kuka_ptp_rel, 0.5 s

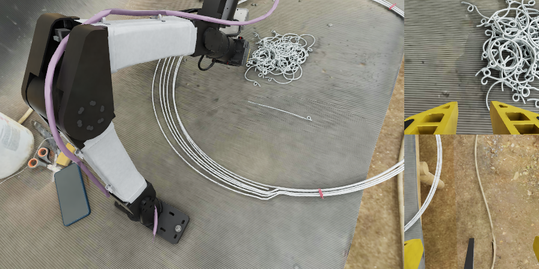R joints -13 77 96 -83 -6 -11, 276 -336 306, 46 0 -89, -1 -100 0, 94. L joints -4 105 69 -18 -5 -7, 464 268 82, 59 4 -81, 7 -100 1, 27. Camera 53 14 568, 29 40 -87, 47 -85 -24

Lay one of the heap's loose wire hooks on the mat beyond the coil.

L: PTP_REL {A1 -1.71, A2 2.14, A3 -1.08, A4 2.92, A5 -0.91, A6 -1.31}
L: GRIP(26.5)
